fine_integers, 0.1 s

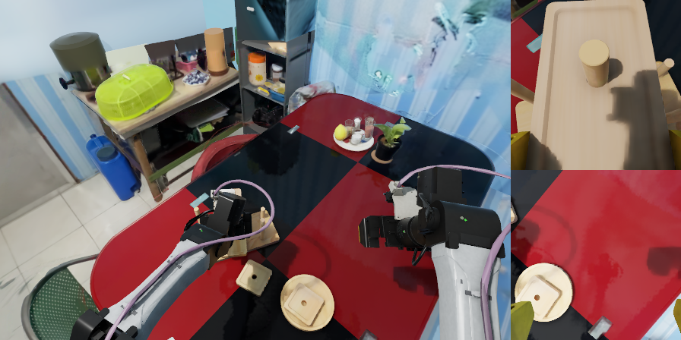R 273 -275 299, 46 2 -89, -1 -100 -2, 94. L 384 117 187, 72 6 -69, 7 -100 -2, 85. Camera -49 4 852, 69 4 -72, 2 -100 -3
27295,-27489,29912,-30329,229,-7334,9440,38354,11724,18699,-28506,-943,-12087,8475

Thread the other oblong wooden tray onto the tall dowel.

27299,-27481,29925,-30324,228,-7341,9440,38477,11494,14090,-28530,-985,-12242,4334
